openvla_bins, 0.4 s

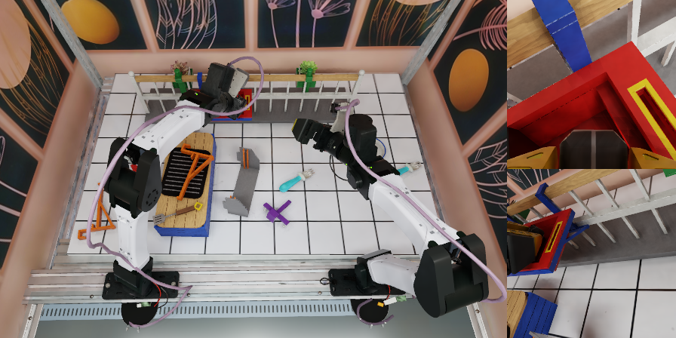R 155 -112 885, -48 -51 71, 81 6 59, 93. L -62 -210 1008, 24 -26 93, 87 48 -9, 31. Camera 945, 0 -48 -88

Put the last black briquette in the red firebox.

128 128 128 128 128 128 255 129 127 127 129 128 130 121
